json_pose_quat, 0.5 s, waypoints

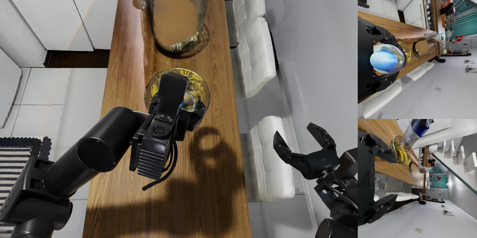R 479 -347 241, 93 23 -29, 24 -97 -1, 103. L 533 -30 306, 76 -26 -60, -31 -95 1, 84. Camera 233 11 859, 40 -5 -92, -3 -100 4
{"right": {"position": [0.479, -0.347, 0.241], "rotation": [0.074, -0.799, -0.094, -0.589], "gripper": 0.103}, "left": {"position": [0.533, -0.030, 0.306], "rotation": [0.077, 0.883, -0.140, 0.442], "gripper": 0.084}}

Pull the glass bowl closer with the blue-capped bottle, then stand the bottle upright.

{"left": {"position": [0.620, 0.141, 0.317], "rotation": [0.028, 0.965, -0.089, 0.247], "gripper": 0.043}}
